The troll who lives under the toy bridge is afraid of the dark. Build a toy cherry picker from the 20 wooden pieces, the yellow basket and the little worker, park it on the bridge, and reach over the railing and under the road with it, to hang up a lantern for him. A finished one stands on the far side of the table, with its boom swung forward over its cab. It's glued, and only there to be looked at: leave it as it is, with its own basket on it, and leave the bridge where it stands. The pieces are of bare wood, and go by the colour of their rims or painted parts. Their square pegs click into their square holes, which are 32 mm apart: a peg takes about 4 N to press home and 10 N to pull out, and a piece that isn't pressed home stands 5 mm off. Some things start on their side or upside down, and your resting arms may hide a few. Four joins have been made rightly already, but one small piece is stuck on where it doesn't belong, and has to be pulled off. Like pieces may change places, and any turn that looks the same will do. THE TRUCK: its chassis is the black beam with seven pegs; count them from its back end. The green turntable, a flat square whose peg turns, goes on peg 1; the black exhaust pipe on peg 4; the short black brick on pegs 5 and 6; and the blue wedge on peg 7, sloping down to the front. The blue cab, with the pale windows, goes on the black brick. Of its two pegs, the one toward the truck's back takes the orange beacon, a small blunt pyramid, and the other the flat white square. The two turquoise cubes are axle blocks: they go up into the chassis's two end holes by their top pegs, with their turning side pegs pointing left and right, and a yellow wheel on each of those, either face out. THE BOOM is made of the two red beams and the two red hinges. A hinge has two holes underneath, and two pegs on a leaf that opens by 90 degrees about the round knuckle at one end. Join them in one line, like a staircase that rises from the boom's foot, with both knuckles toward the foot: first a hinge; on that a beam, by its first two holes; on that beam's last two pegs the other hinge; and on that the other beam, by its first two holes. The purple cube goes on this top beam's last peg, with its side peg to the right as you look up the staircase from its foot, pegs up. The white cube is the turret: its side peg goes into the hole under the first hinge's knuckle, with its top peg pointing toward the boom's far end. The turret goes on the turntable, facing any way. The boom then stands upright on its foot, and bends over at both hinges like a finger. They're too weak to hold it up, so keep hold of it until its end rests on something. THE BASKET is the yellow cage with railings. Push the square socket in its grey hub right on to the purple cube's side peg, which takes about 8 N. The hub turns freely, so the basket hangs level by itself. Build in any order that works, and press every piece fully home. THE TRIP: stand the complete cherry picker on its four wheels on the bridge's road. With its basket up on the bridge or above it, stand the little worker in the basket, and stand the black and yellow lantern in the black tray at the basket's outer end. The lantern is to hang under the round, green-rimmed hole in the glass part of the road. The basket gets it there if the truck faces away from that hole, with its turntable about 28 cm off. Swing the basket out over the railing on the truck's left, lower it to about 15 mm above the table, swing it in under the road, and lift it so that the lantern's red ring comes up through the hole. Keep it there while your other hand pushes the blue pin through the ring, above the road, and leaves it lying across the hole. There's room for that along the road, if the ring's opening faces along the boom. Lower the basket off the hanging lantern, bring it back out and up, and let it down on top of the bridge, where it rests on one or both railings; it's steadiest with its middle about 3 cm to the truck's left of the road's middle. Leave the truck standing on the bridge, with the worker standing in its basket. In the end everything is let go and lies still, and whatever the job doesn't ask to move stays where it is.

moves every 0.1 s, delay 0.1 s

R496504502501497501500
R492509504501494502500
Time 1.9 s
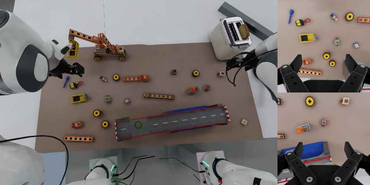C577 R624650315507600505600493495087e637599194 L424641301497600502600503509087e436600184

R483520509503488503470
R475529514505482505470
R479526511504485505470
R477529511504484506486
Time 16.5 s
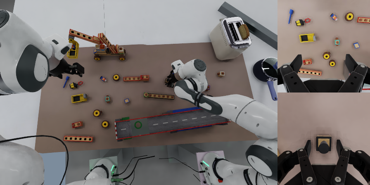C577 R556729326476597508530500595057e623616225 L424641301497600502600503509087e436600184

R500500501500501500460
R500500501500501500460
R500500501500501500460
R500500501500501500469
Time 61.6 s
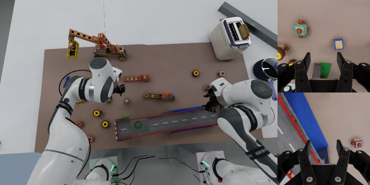C577 R601687279496600504528497596057e637597164 L467701289505598481595501530057e441601189

R529494487501502507500 L527532495497495498500
R531494486502502507500 L527531495497495498500
R536494485502502507500 L529534495497494497500
R528494488502501507500 L525528496498495497500
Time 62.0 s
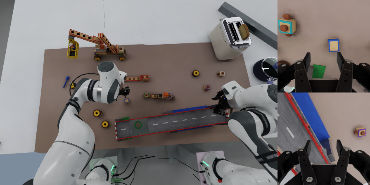C577 R612687275495600505532497595057e639599157 L473710288506597478594502533057e442603193

R529494487502502507500 L520524497498495498500
R531493487502502507500 L517519497498496498500
R536494486502502507500 L516516497499496498500
R529493489502501506500 L514513498499496498500
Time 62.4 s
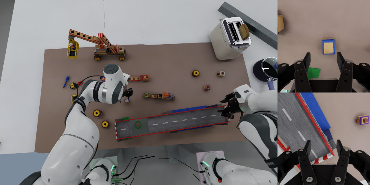C577 R623687271492600505536498593057e641600150 L478717287507597476594502535057e443604196

R531494489503501506500 L512509498499496498500
R533494488503502506500 L509506499500497498500
R540495487503502505500 L508504500500497498500
R533495489502501504500 L508504500500497498500
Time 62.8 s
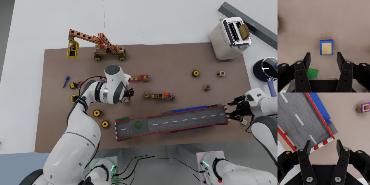C577 R634687268489599506540499592057e641602144 L479719286508597476593501536057e443604197

R535499489503501504500 L508504499500497498500
R536503489503501504500 L506504499
R541508488503502504500 L504503499
R531505492503501503500 L502502499
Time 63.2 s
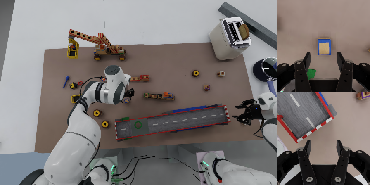C577 R645689263486599507544500590057e641604141 L481719286510597476592500538057e443604197

R530510493503501503500
R530515494504501502500
R534522494504501502500
R529518496505500502500
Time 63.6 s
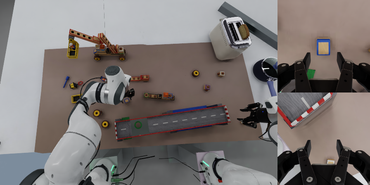C577 R654693260484598507547501588057e641605139 L481720286510597476592500539057e444604197

R529520496505501502500
R531521497504501502500
R535525496504501502500
R530520498504501502500
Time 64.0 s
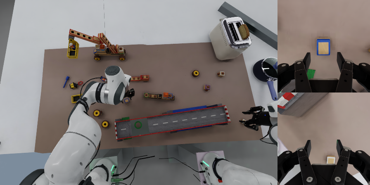C577 R662700256483598509550500587057e641605139 L481720286510597476592500539057e444604197

R532523498503501502500
R535526498503501502500
R540530498502502502500
R535526499
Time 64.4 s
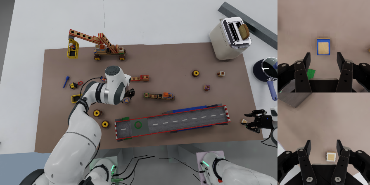C577 R670707253481597512552499585057e642605139 L481720286510597476592500539057e444604197

R535526499
R533524500501501500500
R532523501
R530521500501501500500
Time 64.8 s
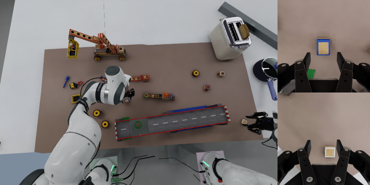C577 R677714251479597514554500584057e643603143 L481720286510597476592500539057e444604197

R527518500
R524514501
R521512502500500499500
R520511503
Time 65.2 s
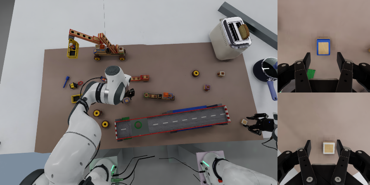C577 R681718250478597514555500583057e645602146 L481720286510597476592500539057e444604197

R520510503501500499500
R521510503
R521510502501500500500
R519509503
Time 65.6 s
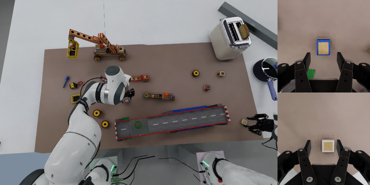C577 R684720249478597514556500583057e645601148 L481720286510597476592500539057e444604197

R516507504
R514504505
R513503506
R513502507
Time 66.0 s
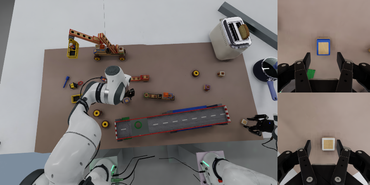C577 R685722248478597514556501583057e646601149 L481720286510597476592500539057e444604197

R513502507
R511502506
R508501505
R503500505
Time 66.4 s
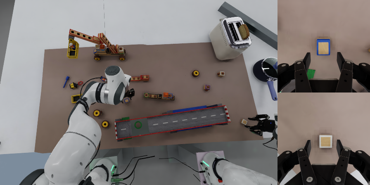C577 R688722249479597515556499583057e647601150 L481720286510597476592500539057e444604197

R499499505
R497499504
R497499502
R497499501
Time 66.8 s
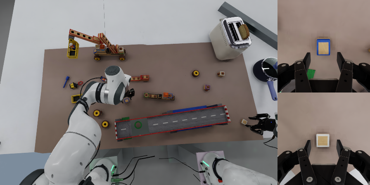C577 R689723250479597514555500583057e647600153 L481720286510597476592500539057e444604197

R498499500
R498499499
R499499499
hold
R499499499
R498499500
R498499500
R498499500
R498499500
R498499500
R498499500
R498499500
R499499499
R499499499 L500505501
L500511501
L500515501
L500518501
L500520501
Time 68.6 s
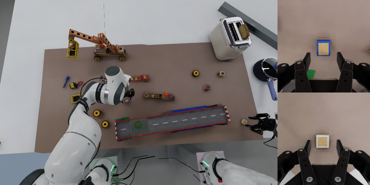C577 R688722250479597515555500583057e648600153 L481720286510597476592500539057e444605197

L500520501
L500519501
L500515501
L501514501
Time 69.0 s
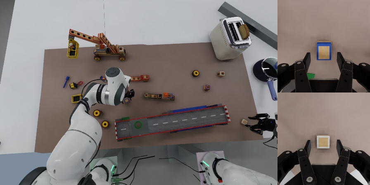C577 R688722250478596515555500583057e647600152 L481724286510597476592500539057e444605199

L501514502
L501513502
L501511501
L501510501
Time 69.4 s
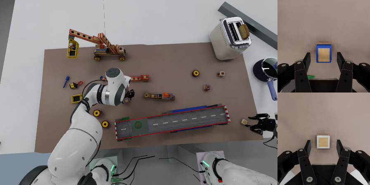C577 R688722250478596515555500583057e647600152 L481725286511597476592500540057e444605199

L500509501
L500508501
L500508501
L500507501
L500506501
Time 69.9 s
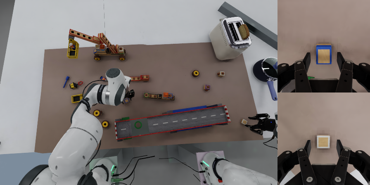C577 R688722250478596515555500583057e647600152 L481727286511597476592499539057e444606200

L500503501
hold
L499498501
L499498501
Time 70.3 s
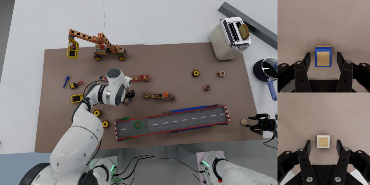C577 R688722250478596515556500583057e647600152 L481728286511596476592499539057e444606201

L499498501
L499498501
L499498501
L499498501
L499498501
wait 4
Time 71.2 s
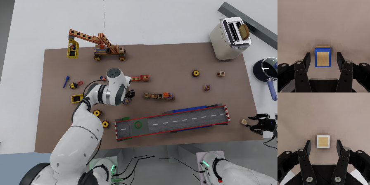C577 R688722250478596515556500583057e647600152 L481728287511597476592499539057e444606201

hold
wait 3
L500499498499499501460
L500499498499499501460
L500499499499499501460
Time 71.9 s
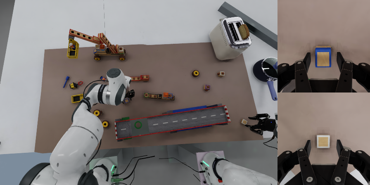C577 R688722250478596515556500583057e647600152 L481728287510597476592500538048e444606201

L500499499500499500461
L500500500500499500469
L500500500500499500468
L500500500500499500468
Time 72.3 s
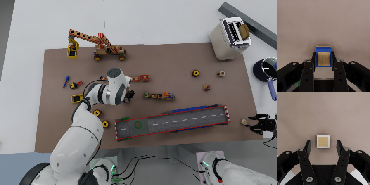C577 R688722250478596515556500583057e647600152 L481728286510597476592500538031e444606201

hold
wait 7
L500495500
L500490500
L504482500501503500490
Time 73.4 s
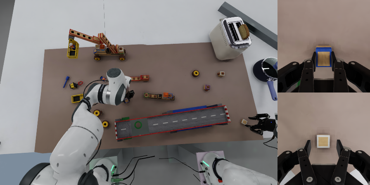C577 R688722250479597515555500583057e647600152 L481728287510597476592500539031e444606201

L507474500501507499490
L515472500502514499490
L522473500503520498490
L527477501504525497490
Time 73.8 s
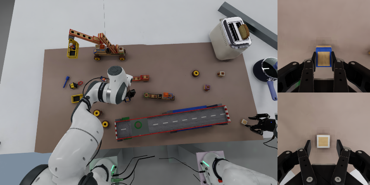C577 R688722250479597515555500583057e647600152 L483722287509597476594499533031e444606200

L529481501504528497490
L529484502505529497490
L529485502505529497490
L529485503504529497490
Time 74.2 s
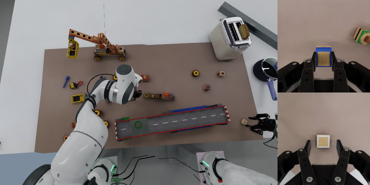C577 R688722250479597515555500583057e647600152 L493716288506598479600495509031e446605199

L529486503504529497490
L529486505504530497490
L529487506504530496490
L530488506503530496490
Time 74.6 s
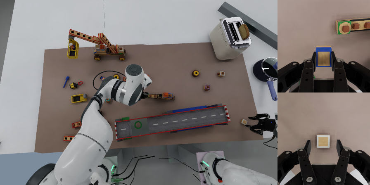C577 R688722250479597515555500583057e647600152 L501711288504598483598493481031e448605198

L531489507503530497490
L532491508503529497490
L534492509503529497490
L534492509503530496490
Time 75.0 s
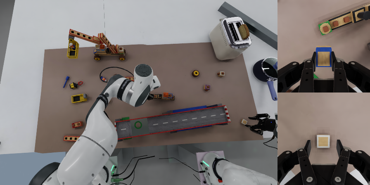C577 R688722250479597515555500583057e647600152 L510706288502599487588492454031e450606198

L534492509503530496490
L534492509503530496490
L534492509503530497490
L534491509503530497490
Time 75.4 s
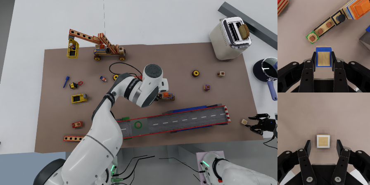C577 R688722250479597515555500583057e647600152 L518703289503599490574491433031e451606199

L535491509503529497490
L535491510503529496490
L535492510503530496490
L535493510503530496490
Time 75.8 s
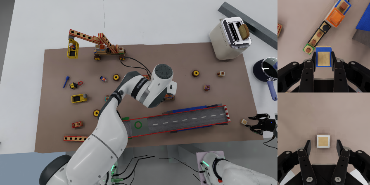C577 R688722250479597515555500583057e647600152 L529698290503600494550494413031e454608201

L535493510503530496490
L535494509503529497490
L536495509503529497490
L537497509503529497490
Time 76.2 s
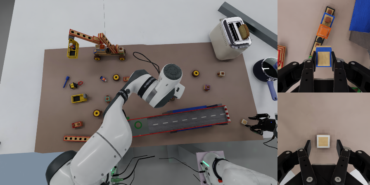C577 R688722250479597515555500583057e647600152 L538694291505600498524497403031e456610203

L538498509503528497490
L543501508502523498490
L547503506501518500490
L551508504500512502490
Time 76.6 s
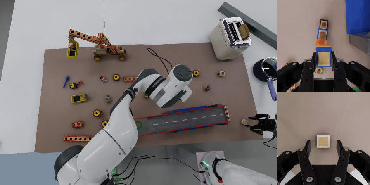C577 R688722250479597515555500583057e647600152 L548692292506600501500501400031e460613207

L554512504499508504490
L550519505499505505490
L545525507499502506490
L534531508499500507490
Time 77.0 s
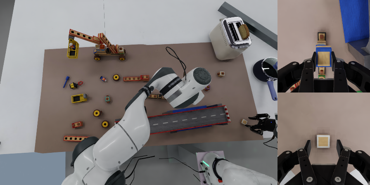C577 R688722250479597515556500583057e647600152 L561694290500600502491502400031e468620212

L525534509499500508490
L516534509499500509490
L509533509500500510490
L504531508500500510490
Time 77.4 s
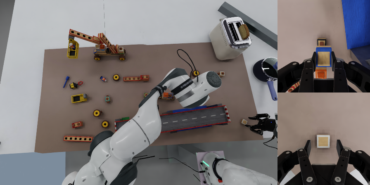C577 R688722250479597515556500583057e647600152 L566703290490600501491501400031e478631216

L502529507500500509490
L500527507500500508490
L499524507500500506490
L500520506500500504490
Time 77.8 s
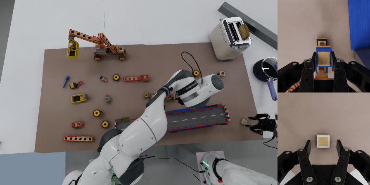C577 R688722250479597515556500583057e647600152 L566711291480598502490500400031e484638217

L500517505500500503490
L500515505
L500514504500500502490
L500514504
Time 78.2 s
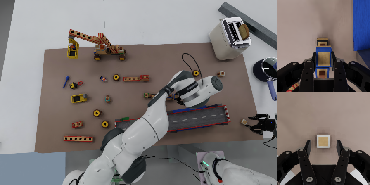C577 R688722250479597515556500583057e647600152 L565715292477597502491500400031e486641218

L500514503500500502490
L500514503
L501512503
L502510503
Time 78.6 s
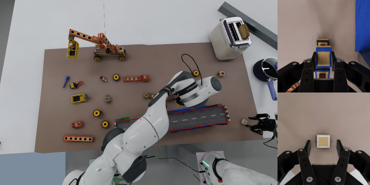C577 R688722250479597515556500583057e647600152 L564717292475597502491500400031e486642218

L502508503
L502506503
L502506503
L502506503
L503506503
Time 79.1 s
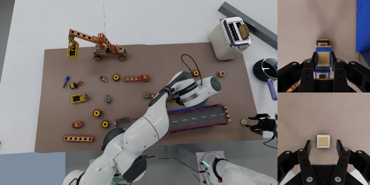C577 R688722250479597515556500583057e647600152 L564718292474597502491500400031e487642218

L503505502
L503503502
hold
hold
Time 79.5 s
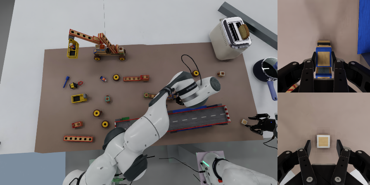C577 R688722250479597515556500583057e647600152 L565720292475597502491500400031e487644219

L499498500
L499498499
L498499499
L498499499
L498499499
L499499499
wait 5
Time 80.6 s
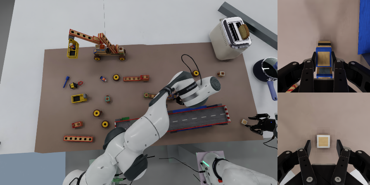C577 R688722250479597515556500583057e647600152 L565720293475597502491500400031e487644219

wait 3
L496500499
L494501499
L492502499
L492502499
L492503499
L493502500
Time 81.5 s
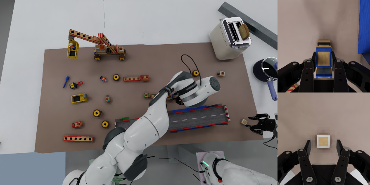C577 R688722250479597515556500583057e647600152 L564720292474597502491499400031e487644219

L495502500
L496502500
L497502500
L498501500
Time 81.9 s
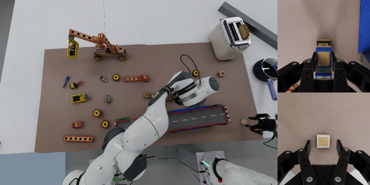C577 R688722250479597515556500583057e647600152 L563721292474596502491499400031e486643219

L497501500
L498500499
hold
hold
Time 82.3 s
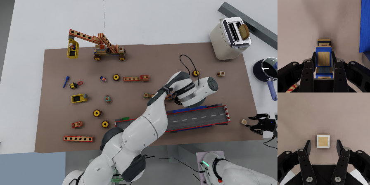C577 R688722250479597515556500583057e647600152 L562721293475597503490500400031e485641219

hold
hold
hold
hold
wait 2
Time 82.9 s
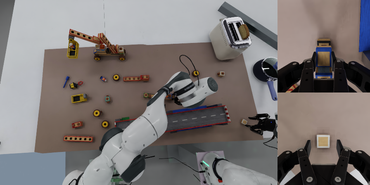C577 R688722250479597515556500583057e647600152 L562721292474597503490500401031e485641219

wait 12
L502501500
L502502500
L502502500
L502502500
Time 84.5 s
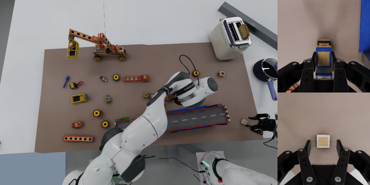C577 R688722250479597515556500583057e647600152 L562721293475597503491500400031e485641219

L502501499
hold
L501500499
L501499498
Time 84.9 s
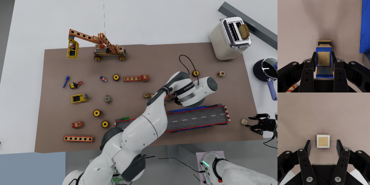C577 R688722250479597515556500583057e647600152 L562721293475597502491500400031e485641219

hold
hold
L498500499
hold
